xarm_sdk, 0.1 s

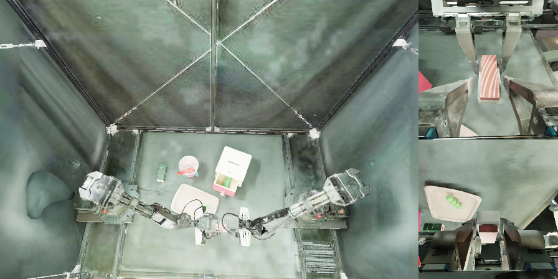R -112 -80 126, 0 64 -77, -100 0 0, 33. L -110 -42 146, -1 -89 -46, -100 2 -1, 40. Camera -221 -1 1237, 44 1 -90, 3 -100 0
right.set_servo_cartesian([-111.9, -80.4, 125.7, 179.7, 39.9, -90.3])
right.set_gripper_position(553)
left.set_servo_cartesian([-109.6, -42.2, 145.7, -179.3, -62.4, -91.5])
left.set_gripper_position(662)

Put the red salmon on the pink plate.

right.set_servo_cartesian([-111.9, -80.4, 125.8, 179.7, 39.9, -90.4])
right.set_gripper_position(345)
left.set_servo_cartesian([-109.7, -42.4, 145.6, -179.5, -62.4, -91.3])
left.set_gripper_position(672)
